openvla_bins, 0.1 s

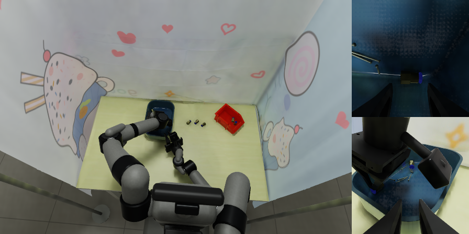R -49 95 1216, -47 -67 58, 88 -41 25, 20. L -154 62 1271, -34 48 81, 6 87 -49, 41. Camera 1182, 2 -49 -87

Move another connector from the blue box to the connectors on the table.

128 128 128 128 128 128 58 128 130 130 128 128 128 119
